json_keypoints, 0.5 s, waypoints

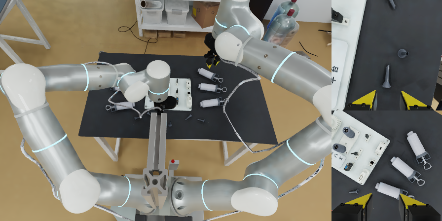R 609 -216 306, 1 1 -100, 52 -86 -1, 33. L 413 51 95, 0 1 -100, -98 -17 0, 30. Camera -95 20 1034, 49 0 -87, 4 -100 3
{"right": {"points": [608.3, -217.3, 425.5, 595.2, -193.4, 305.7, 622.6, -238.9, 305.4]}, "left": {"points": [413.3, 50.0, 214.5, 388.6, 46.4, 94.5, 437.4, 55.0, 94.5]}}

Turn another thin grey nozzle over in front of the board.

{"right": {"points": [607.5, -216.0, 427.4, 594.5, -192.4, 307.4, 621.5, -238.8, 307.4]}, "left": {"points": [416.1, 60.9, 209.9, 391.2, 57.5, 89.9, 440.5, 65.8, 89.9]}}
